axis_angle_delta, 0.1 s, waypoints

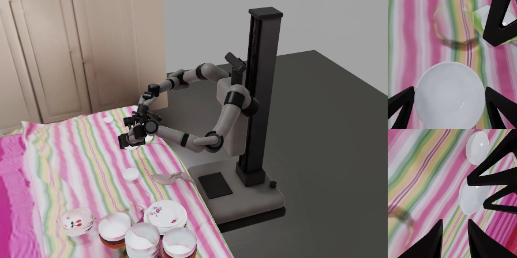R 552 -42 138, 44 53 -72, 46 56 69, 27. L 599 25 118, 0 -66 -75, -100 -1 1, 77. Base. Camera 800 1586 1258, -27 -78 -56, -95 32 0

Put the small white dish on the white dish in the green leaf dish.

right position: 0.0 0.1 -0.1; rotation: 0.78 0.63 -0.02 0.5; gripper: 2.7
left position: -0.2 -1.1 0.2; rotation: 0.00 0.08 -1.00 2.1; gripper: 6.7
base: 0.0 0.0 0.0
